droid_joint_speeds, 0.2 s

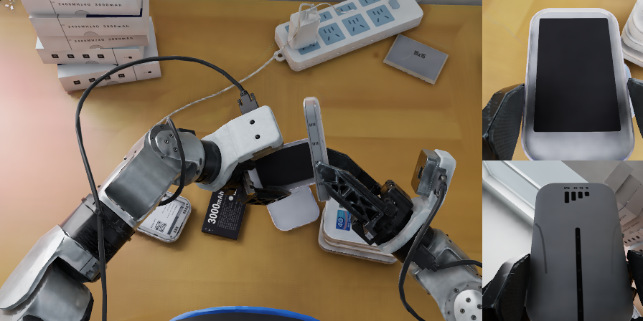R joints -11 -29 8 -1 85 23 40, 304 -69 183, 57 75 33, 61 -12 -78, 63. L joints -54 29 -39 17 -20 39 -45, 349 -18 59, 23 -72 -65, -94 -33 3, 64. Camera 42 8 739, 42 2 -91, 4 -100 0

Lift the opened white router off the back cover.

[0.03, 0.07, -0.01, -0.01, 0.05, -0.03, -0.02, 0.41, 0.02, -0.06, -0.02, 0.09, 0.03, -0.07, 0.04, 0.41]
